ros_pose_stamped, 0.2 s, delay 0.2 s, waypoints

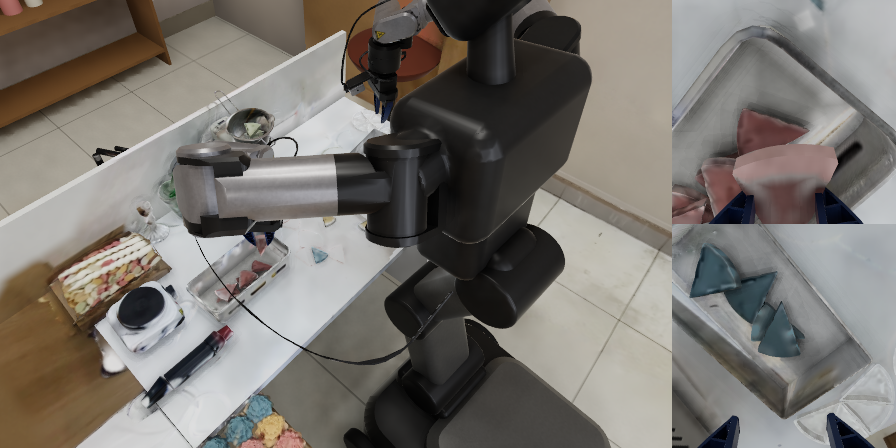R 430 -261 166, 0 0 -100, 89 -45 0, 42. L 343 270 106, -1 0 -100, -67 -74 1, 27. Camera -276 610 1011, 45 -44 -77, -70 -72 0
right_pose: {position: {x: 0.4301, y: -0.2607, z: 0.1662}, orientation: {x: -0.852, y: -0.523, z: 0.000, w: 0.002}}
right_gripper: {position: 0.0422}
left_pose: {position: {x: 0.3429, y: 0.2702, z: 0.1056}, orientation: {x: 0.933, y: -0.361, z: -0.004, w: 0.004}}
left_gripper: {position: 0.0270}

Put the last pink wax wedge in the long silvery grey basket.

right_pose: {position: {x: 0.4299, y: -0.2611, z: 0.1660}, orientation: {x: -0.854, y: -0.521, z: 0.000, w: 0.002}}
right_gripper: {position: 0.0417}
left_pose: {position: {x: 0.3461, y: 0.2885, z: 0.1063}, orientation: {x: 0.939, y: -0.344, z: -0.003, w: 0.000}}
left_gripper: {position: 0.0203}
